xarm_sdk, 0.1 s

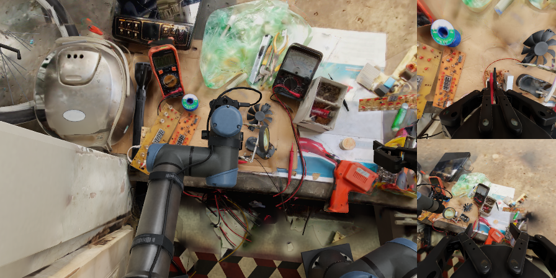R 370 -338 430, 49 -1 -87, -1 -100 1, 88. L 491 1 56, 0 0 -100, -22 -97 0, 9. Camera 352 70 1115, 14 -3 -99, -18 -98 0
right.set_servo_cartesian([370.5, -338.0, 430.1, 179.3, -29.0, -0.2])
right.set_gripper_position(849)
left.set_servo_cartesian([490.6, 0.6, 56.1, -179.9, 0.0, -12.9])
left.set_gripper_position(84)

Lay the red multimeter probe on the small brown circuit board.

right.set_gripper_position(843)
left.set_servo_cartesian([489.2, 1.1, 51.3, -179.9, 0.1, -12.9])
left.set_gripper_position(0)
